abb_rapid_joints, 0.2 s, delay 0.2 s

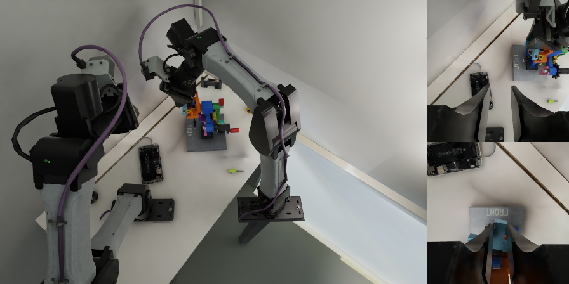R joints 37 106 105 -67 -28 -49, 290 85 198, -3 57 -82, 100 4 -1, 17. L joints -5 39 76 -68 0 -11, 164 182 325, 85 -9 -51, 0 -99 17, 26. Camera -192 -8 837, 47 -2 -88, -2 -100 1
T_ROB_R: MoveAbsJ [37.2,106.4,105.5,-67.3,-28.2,-49.3], vmax, fine, tool0;
T_ROB_R: g_MoveTo 16.7;
T_ROB_L: MoveAbsJ [-5.2,39.2,76.0,-67.9,0.5,-11.1], vmax, fine, tool0;
T_ROB_L: g_MoveTo 26.2;

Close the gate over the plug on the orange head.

T_ROB_R: MoveAbsJ [37.1,107.2,105.6,-69.3,-28.8,-53.3], vmax, fine, tool0;
T_ROB_R: g_MoveTo 0.0;
T_ROB_L: g_MoveTo 26.5;
